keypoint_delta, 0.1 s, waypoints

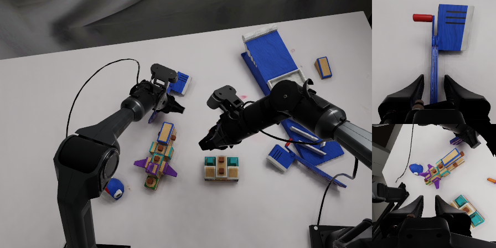R -15 650 249, -72 68 -9, 51 62 60, 20. L -158 814 456, -1 91 42, 90 19 -39, 33. Camera 843, -9 91 41, 99 10 0

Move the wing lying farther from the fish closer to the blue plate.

R501500501499499499499499499 L500503504497499501505500499
